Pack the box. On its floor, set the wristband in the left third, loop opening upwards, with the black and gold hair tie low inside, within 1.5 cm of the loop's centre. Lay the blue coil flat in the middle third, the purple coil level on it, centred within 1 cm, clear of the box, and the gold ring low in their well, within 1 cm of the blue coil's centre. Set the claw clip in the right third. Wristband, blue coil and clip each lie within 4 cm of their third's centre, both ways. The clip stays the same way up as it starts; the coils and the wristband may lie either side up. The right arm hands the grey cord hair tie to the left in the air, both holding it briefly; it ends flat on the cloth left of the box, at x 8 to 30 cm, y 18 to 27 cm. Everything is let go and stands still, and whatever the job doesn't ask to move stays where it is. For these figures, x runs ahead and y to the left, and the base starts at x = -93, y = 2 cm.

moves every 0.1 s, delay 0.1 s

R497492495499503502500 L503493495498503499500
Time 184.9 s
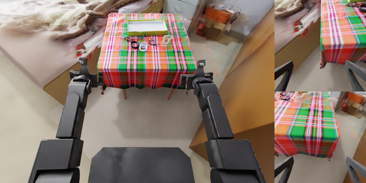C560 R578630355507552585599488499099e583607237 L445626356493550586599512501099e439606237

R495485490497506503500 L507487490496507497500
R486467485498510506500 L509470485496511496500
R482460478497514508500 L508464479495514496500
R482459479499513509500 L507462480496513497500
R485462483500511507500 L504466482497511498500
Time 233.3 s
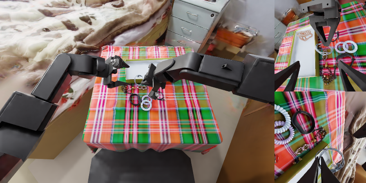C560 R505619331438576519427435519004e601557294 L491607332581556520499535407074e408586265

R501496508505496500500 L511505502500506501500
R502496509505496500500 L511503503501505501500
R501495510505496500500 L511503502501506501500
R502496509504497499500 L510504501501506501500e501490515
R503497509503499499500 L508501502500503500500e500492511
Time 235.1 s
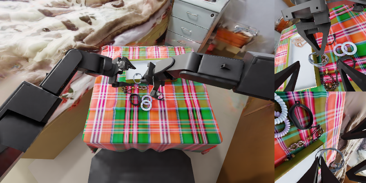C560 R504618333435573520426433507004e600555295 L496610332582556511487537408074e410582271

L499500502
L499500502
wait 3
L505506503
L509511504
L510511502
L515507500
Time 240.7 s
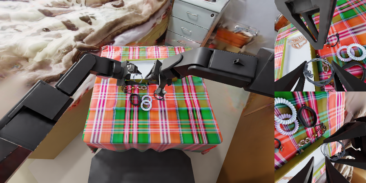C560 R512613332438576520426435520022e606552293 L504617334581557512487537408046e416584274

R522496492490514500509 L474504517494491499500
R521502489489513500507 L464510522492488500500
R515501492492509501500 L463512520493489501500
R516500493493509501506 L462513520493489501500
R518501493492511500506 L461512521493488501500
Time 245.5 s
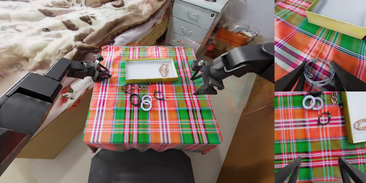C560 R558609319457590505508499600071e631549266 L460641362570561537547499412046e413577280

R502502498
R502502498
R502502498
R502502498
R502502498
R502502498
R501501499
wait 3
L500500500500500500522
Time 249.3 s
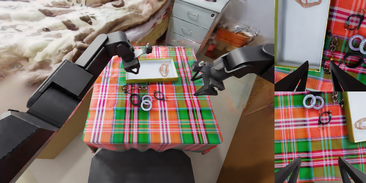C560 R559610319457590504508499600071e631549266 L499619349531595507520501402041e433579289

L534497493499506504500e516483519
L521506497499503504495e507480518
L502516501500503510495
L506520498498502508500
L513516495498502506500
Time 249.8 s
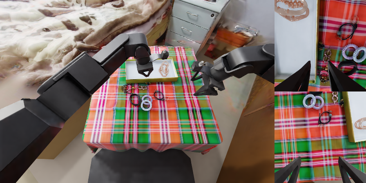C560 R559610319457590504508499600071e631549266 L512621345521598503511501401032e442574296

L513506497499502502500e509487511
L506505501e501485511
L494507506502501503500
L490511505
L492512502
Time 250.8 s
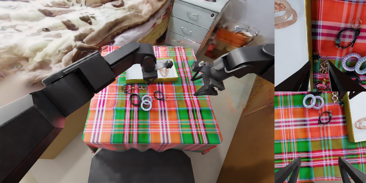C560 R559610319457590504508499600071e631549266 L517631343517599500507499400032e447570300

L494499505
L494499504
L495499504
L495499504
L495499504
L495499504
L495500504
L496499504
L498500502
L498500501
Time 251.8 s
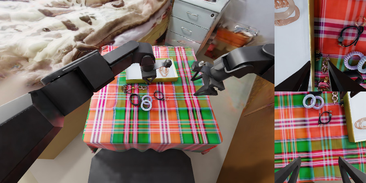C560 R559610319457590504508499600071e631549266 L516631344516599501508500400032e446569300

hold
L498500501
hold
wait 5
L500501500501492499500
L500501500501484499500
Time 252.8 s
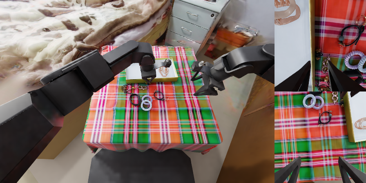C560 R559610319457590504508499600071e631549266 L515631345516599502511500401032e446569300

L503500494502483497500
L507502490502484495500
L508500490502485495505
L506498494502484496505e496513489
L507497493502484495500e497511490
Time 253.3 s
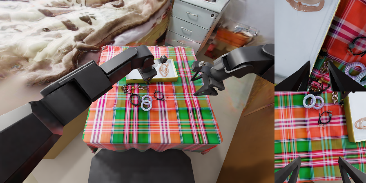C560 R559610319457590504508499600071e631549266 L513632346514598511542504409034e443576295

L506498493502485496500
L508501490502485496500
L509501489502484496500
L511497491502484495505
L516495491502485494505e510511491
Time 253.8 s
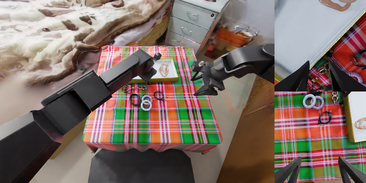C560 R559610319457590504508499600071e631549266 L510633347511597522573507432038e442582289

L517496491502484494500e512509493
L514496493503485496500
L515499490502486496500
L517500488501485494500
L515499491502484494505
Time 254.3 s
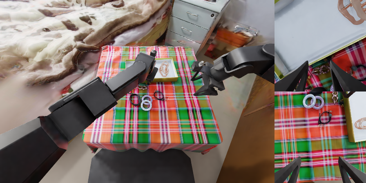C560 R559610319457590504508499600071e631549266 L511632347505595530592507460041e447585286

L513498492502484495505
L513498492501484495504e517505496
L512499493501483495500e517503498
L510499495502484497500
L511500495502484497500
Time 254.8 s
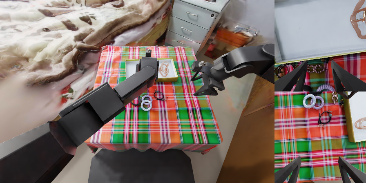C560 R559610319457590504508499600071e631549266 L511631347499593536600503494046e453588284

L511504493499491497500
L508507492498498498500
L503506494
L504505494
L504505494
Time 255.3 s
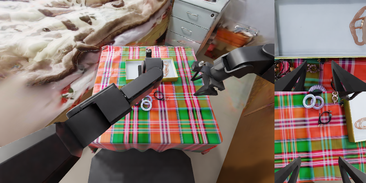C560 R559610319457590504508499600071e631549266 L513630347497593538600501505046e458589283

L504505494
L504505494
L504505494e501501499
L504504495e501500499
L503502497
L503501498
L502501498
L502501498
L502501498
L502501498
L502501498
L501501498
L501501498
L501501499
L501501499
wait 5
L504508498
L507515498
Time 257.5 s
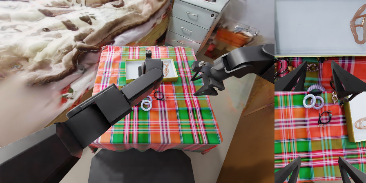C560 R559610319457590504508499600071e631549266 L513631346497593537600501506046e458589283

L506514495
L503512496
L500510501e500497503
L500510501e500497504
L498506504
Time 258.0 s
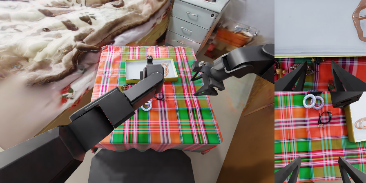C560 R559610319457590504508499600071e631549266 L516639344499593536600499505046e460591281

L497503504
L498503503
L500504503
L500506502
L501505500
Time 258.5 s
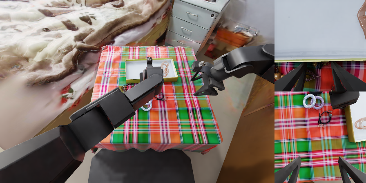C560 R559610319457590504508499600071e631549266 L515641345497593538600501505046e460590281

L502503499e500497504
L502501500e499497504
hold
L498501501
L497501501
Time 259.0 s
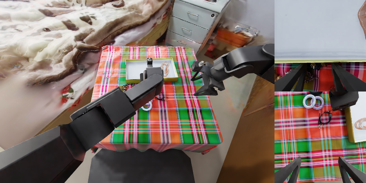C560 R559610319457590504508499600071e631549266 L516642345498593537600500506047e460590282

L497501501
L498501501
L498501501
L497501501
L497501501
L498501501
L498501501
L498501501
L497501501499500501495
L497501501499500501495
L498500502500500500492
L498500502500500500492
L498500501500500500492
L498500501500500500492
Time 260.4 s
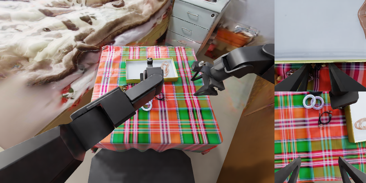C560 R559610319457590504508499600071e631549266 L516642345498593537600500505034e460590282

L498500501500500500492
L498500501500500500492
L498500501500499500495
L498500501500499500495
L498500501500500500506
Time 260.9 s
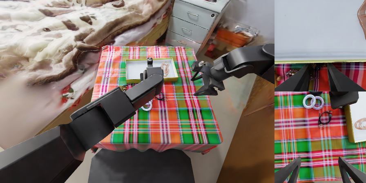C560 R559610319457590504508499600071e631549266 L516642345498593537600500505030e460590282

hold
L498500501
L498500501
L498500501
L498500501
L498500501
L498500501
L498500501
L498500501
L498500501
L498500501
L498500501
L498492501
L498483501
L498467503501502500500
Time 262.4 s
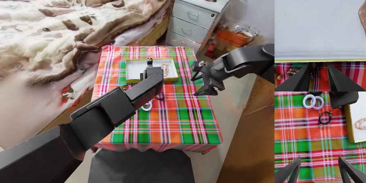C560 R559610319457590504508499600071e631549266 L515642344498594534600500506030e460589283

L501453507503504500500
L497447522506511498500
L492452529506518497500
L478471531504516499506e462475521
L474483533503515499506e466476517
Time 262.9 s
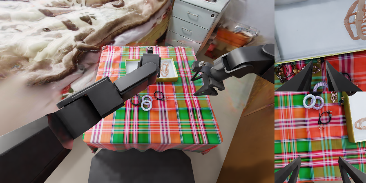C560 R559610319457590504508499600071e631549266 L513628347503594533600500491024e452584289

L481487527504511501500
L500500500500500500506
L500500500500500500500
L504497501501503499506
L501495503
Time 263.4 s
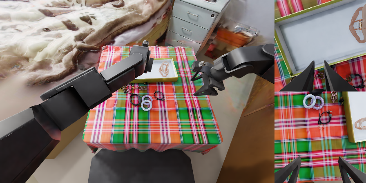C560 R559610319457590504508499600071e631549266 L506626355508594534597500476017e442578293

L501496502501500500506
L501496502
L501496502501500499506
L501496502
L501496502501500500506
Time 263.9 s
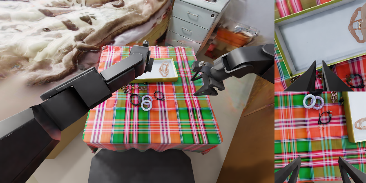C560 R559610319457590504508499600071e631549266 L506626355508594534597500476011e442578293

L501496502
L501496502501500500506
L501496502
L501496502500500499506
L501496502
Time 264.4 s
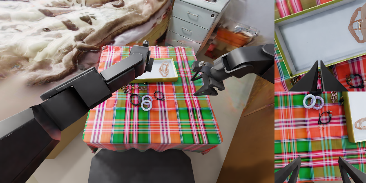C560 R559610319457590504508499600071e631549266 L506626355508594534597500476004e442578293

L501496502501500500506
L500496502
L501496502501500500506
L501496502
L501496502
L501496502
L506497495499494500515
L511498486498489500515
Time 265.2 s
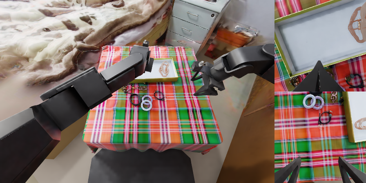C560 R559610319457590504508499600071e631549266 L506626355507594534598501478002e443578292

L522499481498489498532
L526504477497491498523
L522505479497493499512e518501501
L515502487498496499500e511496505
L509502494500499500513
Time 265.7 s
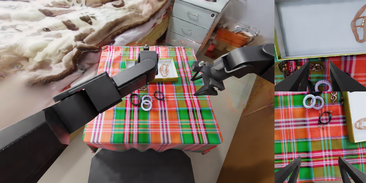C560 R559610319457590504508499600071e631549266 L510627348501595530600500499036e450580292

L507500501501498500513
L508502499500497499507
L507504498500497500500
L506506497500497500500e507496504
L505507497499497500500e507495504
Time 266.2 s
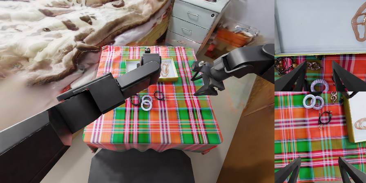C560 R559610319457590504508499600071e631549266 L512630345499596529600499505048e453580292

L504505499
L503498504
L504496503
L504496502
L504496503
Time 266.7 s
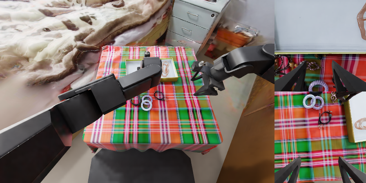C560 R559610319457590504508499600071e631549266 L512633344498596527600501506048e454580292

L505496502
L504496503
L504496502
L504496502
L505496502
L504496502
L505496502
L505496502
L505496502
L506504503
L507510504
L504510501
L501513498499498500500
L501515497
L503516494
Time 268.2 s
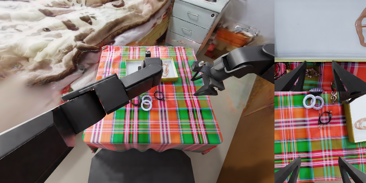C560 R559610319457590504508499600071e631549266 L513634348497595531600501506048e456581292

L500519492497499500500
L498519490496499500500
L496522488495499501500
L496525488496499501500
L495528488495499502500
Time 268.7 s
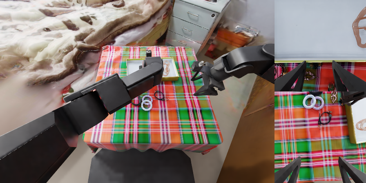C560 R559610319457590504508499600071e631549266 L515634349500594533600498507049e457581291

L494529486494499502500e501506495
L492529485494499502500
L500500500500500500500 B500500500
L500500500500500500500
L500496500
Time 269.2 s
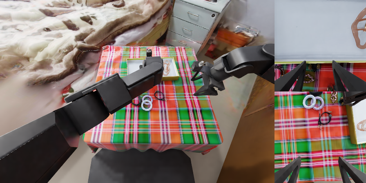C560 R559610319457590504508499600071e631549266 L515634351500594535600497507050e458581291

L500496500
L501497499
L502498499
L502498500
L502498500
L501494499
L501489498499501500500
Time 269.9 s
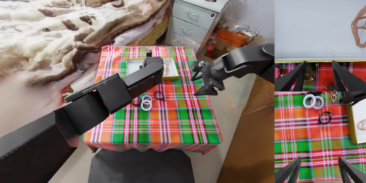C560 R559610319457590504508499600071e631549266 L515635350500594533600498507049e458581291

L500488496498501500500
L496486498499501500500
L493491496498501501500
L493494494497501501500
L496497495497502500500
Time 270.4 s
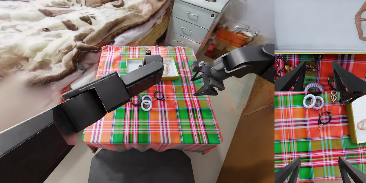C560 R559610319457590504508499600071e631549266 L514633346499597525600499508049e456579293

L496499497498502500500
L496502499498501500500e495492507
L498503500498501500500e497491507
L495500505501501502500
L496503504
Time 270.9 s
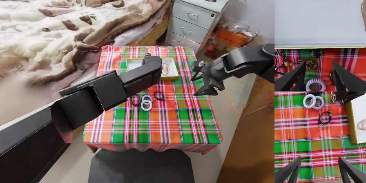C560 R559610319457590504508499600071e631549266 L514634343500598520600499506049e455578294

L495507503
L496509502
L498506500
L499504498
L500503498e500498502
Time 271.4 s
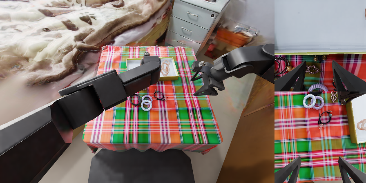C560 R559610319457590504508499600071e631549266 L512636345498598521600501506049e455577294

L500503497e500498502
L498500501
L499499501
L499499502
L499499502
L499499502
L499499502
L498499502
L499499501
L499499501
L499499501
L499502503
L498505504
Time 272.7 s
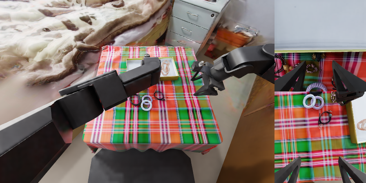C560 R559610319457590504508499600071e631549266 L513637344499598519600499506049e455577295

L497508503
L498509501
L500509499
L502509498
L504508496
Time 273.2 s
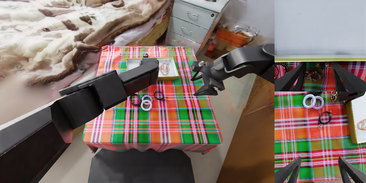C560 R559610319457590504508499600071e631549266 L511639347497597522600501506049e455577294

L505510494
L505511494
L504510493
L503507493
L504505494
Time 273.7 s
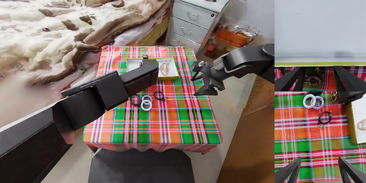C560 R559610319457590504508499600071e631549266 L511642347497597522600502506049e456578294

L504504495
L504504495
L504504494
L504504494
L504504494
L504504494
L504504494
L504502496
L504502496
L503502496
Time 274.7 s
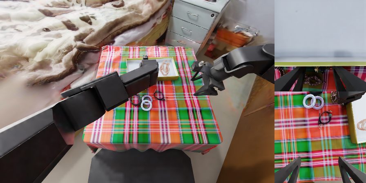C560 R559610319457590504508499600071e631549266 L511642347498598521600501506049e456579293

L502502497
L502502497
L502502497
L502502497
L502502497
L502502497
L502502497
L502502497
L501502498
L501502498
L500502498
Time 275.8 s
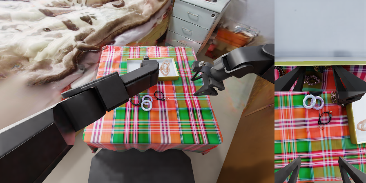C560 R559610319457590504508499600071e631549266 L512642346498598522600500506049e456579293

L500502498
L499502498
L499501499
L499502499
L499502499
L499502498
L499502498
L500501497
L501500497
L501500497
L501500498
L501500498
L501500498
L501499498
L501500498
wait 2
L501500498
L502500498
L502500498499500500495
L501500498500500500495
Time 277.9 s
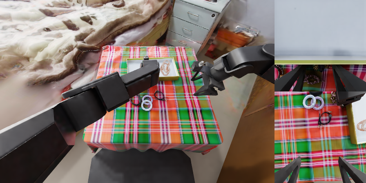C560 R559610319457590504508499600071e631549266 L512642346498598521600500507048e457579293

L500500499500500500492
L499500500500500501492
L498500501500500501492
L498500502501501501492
L497500502501500501492
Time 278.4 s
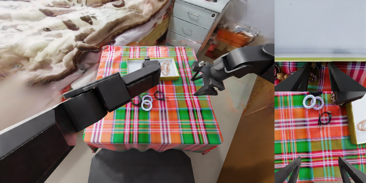C560 R559610319457590504508499600071e631549266 L513642345499598520600500507033e457579293

L497499502501500501492
L496500502501500501492
L497500502501500501495
L497500502501500501495
L497500502501501501506
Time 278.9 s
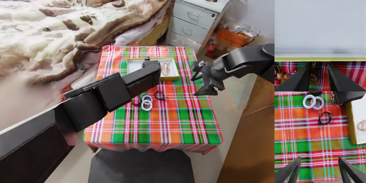C560 R559610319457590504508499600071e631549266 L513642345499598520600500507030e458579293

L497500502
L496500502
L497499502
L496500502
L496500502
L496500502
L496500502
L496500502
L496500502
L496500502
L497500502
L497500502
L496496502
L497493502
L498490503
L498487506
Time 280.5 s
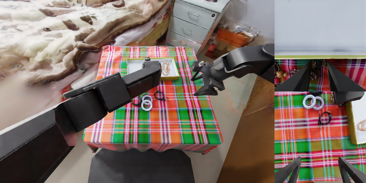C560 R559610319457590504508499600071e631549266 L514642343498598519600500506030e458579293

L497484509
L496483510
L495484512503500500500
L494486514504500500500
L494487513504499500500
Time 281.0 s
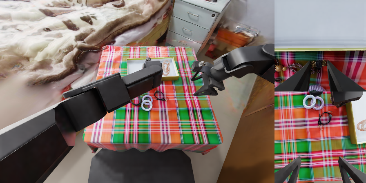C560 R559610319457590504508499600071e631549266 L515641341499599517600500506030e457579293

L495488512503499500500
L495489512503500500500
L495489513503500500500
L494489513503499500500
L494489513503499500500
